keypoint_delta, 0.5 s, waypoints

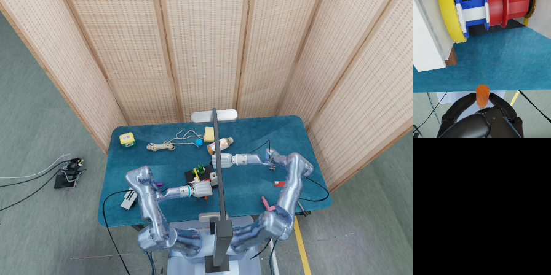R 42 1176 611, -10 95 30, -95 -1 -30, 11, tips -28 101 105, -49 110 130, -52 87 95, -55 85 65, -70 83 53. L -20 1319 449, 15 95 -29, 98 -10 17, 15, tips 19 102 110, 43 111 135, 38 76 82, 48 74 63, 62 70 51. Camera 1406, -1 84 54, 100 1 0

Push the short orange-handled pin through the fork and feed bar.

R412537529490499496510499503t500500500i500500500 L395474493526495536561497530t500500500l500500500
